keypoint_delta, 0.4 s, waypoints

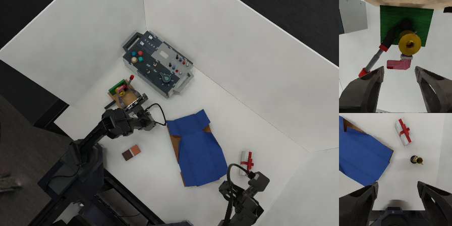R 253 923 -89, 17 97 20, 78 -1 -62, 67. L -213 1138 359, -62 0 79, -79 3 -62, 53. Camera 1269, 1 98 22, 100 -1 0

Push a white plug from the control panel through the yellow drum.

R500500500500500500500500500 L514489487496502495502501501
